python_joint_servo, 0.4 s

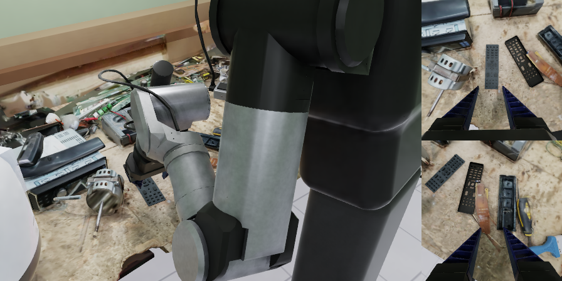R joints -4 -10 36 -128 2 93 -79, 287 -54 64, 42 20 -88, 45 -89 1, 51. L joints 2 21 -15 -130 12 87 79, 321 183 63, 46 -11 -88, -24 -97 0, 57. Camera -225 549 637, 57 -58 -59, -71 -70 0
right.servo_j([-0.063, -0.171, 0.621, -2.233, 0.027, 1.616, -1.386])
right.gripper.move(0.051)
left.servo_j([0.029, 0.359, -0.254, -2.269, 0.217, 1.514, 1.379])
left.gripper.move(0.057)

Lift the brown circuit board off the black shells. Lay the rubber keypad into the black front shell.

right.servo_j([-0.213, -0.189, 0.672, -2.135, -0.050, 1.672, -1.294])
right.gripper.move(0.050)
left.servo_j([-0.072, 0.367, -0.267, -2.195, 0.248, 1.588, 1.365])
left.gripper.move(0.056)
